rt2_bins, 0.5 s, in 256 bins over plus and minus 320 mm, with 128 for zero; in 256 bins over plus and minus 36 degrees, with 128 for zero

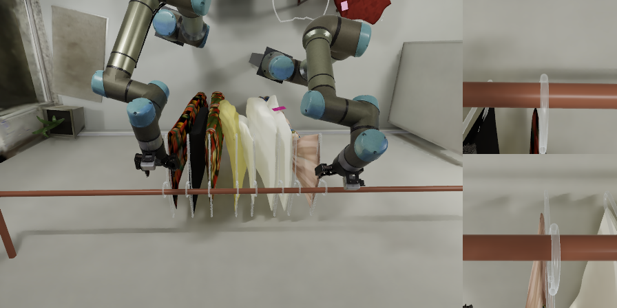R -287 -513 1110, -63 -23 -74, -34 94 -1, 88. L -494 75 1095, -83 -30 -47, -34 94 0, 88. Camera -7 -1 2011, -33 -14 -93, 34 -94 2

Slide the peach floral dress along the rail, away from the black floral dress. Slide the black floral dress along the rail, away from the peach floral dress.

0 127 129 128 128 128 128 12 128 128 128 128 128 128 12
